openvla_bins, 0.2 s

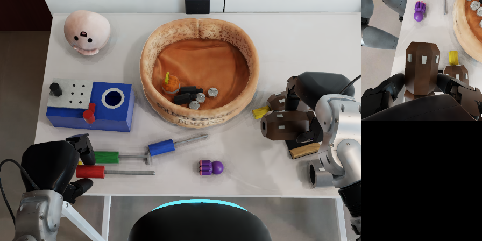R 199 4 818, -23 59 77, -21 -81 55, 48, tips -17 55 129, -18 112 126, -50 44 58. L -159 83 816, 39 20 90, 11 -98 17, 23, tips 9 65 123, 9 93 127, 46 41 54. Camera 849, -3 -40 -92

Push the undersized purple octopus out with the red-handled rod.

128 128 128 129 128 128 0 128 128 128 128 128 128 128 128 128 128 128 128 129 128 128 23 128 128 128 128 128 128 128 128 128
